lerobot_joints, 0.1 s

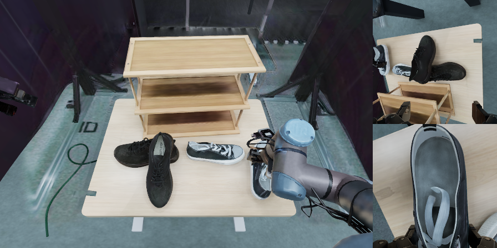R joints 72 -93 142 -150 -90 2, 408 -300 65, 18 -7 -98, 33 94 0, 73. L joints 99 -111 101 -91 -120 12, 370 367 439, 25 -48 -84, 14 88 -46, 87. Camera 73 2 761, 61 0 -79, 0 -100 0
{"right_j1.pos": 72.0, "right_j2.pos": -92.5, "right_j3.pos": 141.7, "right_j4.pos": -149.7, "right_j5.pos": -90.0, "right_j6.pos": 2.1, "right_grip.pos": 84, "left_j1.pos": 99.5, "left_j2.pos": -110.8, "left_j3.pos": 100.8, "left_j4.pos": -90.5, "left_j5.pos": -120.4, "left_j6.pos": 11.7, "left_grip.pos": 100}

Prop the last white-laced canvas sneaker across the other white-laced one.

{"right_j1.pos": 72.0, "right_j2.pos": -93.6, "right_j3.pos": 141.1, "right_j4.pos": -148.1, "right_j5.pos": -90.0, "right_j6.pos": 2.1, "right_grip.pos": 37, "left_j1.pos": 99.5, "left_j2.pos": -110.8, "left_j3.pos": 100.8, "left_j4.pos": -90.5, "left_j5.pos": -120.4, "left_j6.pos": 11.7, "left_grip.pos": 100}
